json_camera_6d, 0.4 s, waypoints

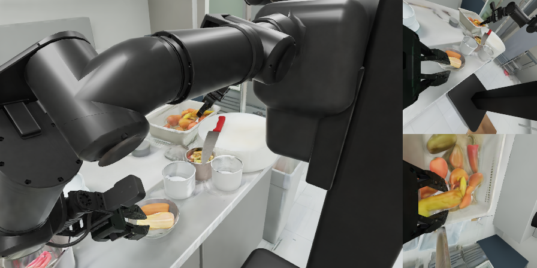R 2 -110 1468, -34 48 81, 53 -61 59, 59. L -149 230 703, 40 35 85, 39 77 -50, 20. Camera 685, -1 -87 -48
{"right": {"position": [0.002, -0.110, 1.468], "rotation": [-0.772, -0.633, 0.049, 0.534, -0.607, 0.589], "gripper": 0.059}, "left": {"position": [-0.149, 0.230, 0.703], "rotation": [0.829, -0.532, -0.172, 0.392, 0.773, -0.499], "gripper": 0.020}}

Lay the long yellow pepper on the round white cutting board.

{"right": {"position": [0.002, -0.119, 1.465], "rotation": [-0.770, -0.637, 0.047, 0.539, -0.609, 0.582], "gripper": 0.053}, "left": {"position": [-0.148, 0.230, 0.703], "rotation": [0.824, -0.535, -0.187, 0.390, 0.774, -0.499], "gripper": 0.021}}
